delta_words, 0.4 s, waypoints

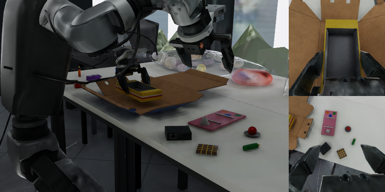R 133 150 759, 38 79 48, 79 -1 -61, 86. L -19 285 1082, 36 75 -55, -83 -1 -55, 70. Camera 326, 0 27 96, 100 0 0

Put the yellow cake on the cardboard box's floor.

R down 1 tipaway 0 L right 4 up 2 away 1 tipaway 1 cw 1 tipright 1 close 11
